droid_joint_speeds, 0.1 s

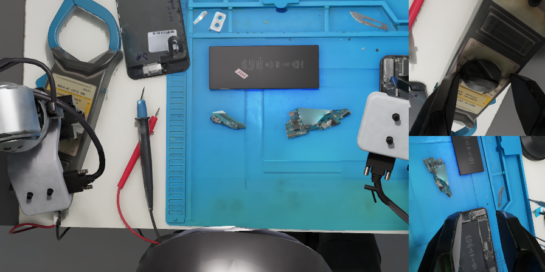R joints -22 -68 1 -57 12 63 59, 221 -132 132, 36 41 -83, 93 -19 32, 29. L joints -45 90 -47 -17 25 -44 -65, 188 221 50, 1 2 -100, -21 98 2, 48. Camera 146 7 856, 5 6 -100, 4 -100 -6

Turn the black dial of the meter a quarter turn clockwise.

[0.00, 0.00, 0.00, 0.00, 0.00, 0.00, 0.00, 0.65, 0.01, 0.01, 0.00, -0.02, 0.01, 0.01, 0.00, 0.39]
